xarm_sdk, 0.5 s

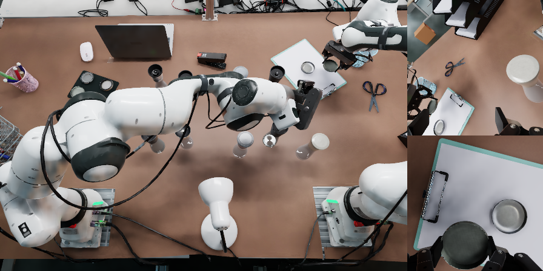R 612 -548 73, -7 8 -99, 69 72 1, 64. L 317 -330 279, 19 -75 -64, -77 28 -57, 89. Camera -44 18 1044, 32 2 -95, -1 -100 -2
right.set_servo_cartesian([611.5, -547.5, 73.0, 179.3, -6.1, 136.1])
right.set_gripper_position(613)
left.set_servo_cartesian([317.2, -329.6, 278.7, -138.4, -31.4, -135.1])
left.set_gripper_position(850)

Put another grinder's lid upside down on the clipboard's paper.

right.set_servo_cartesian([612.0, -555.1, 38.8, 180.1, -0.3, 135.5])
right.set_gripper_position(225)
left.set_servo_cartesian([320.1, -341.2, 294.2, -140.7, -33.6, -129.7])
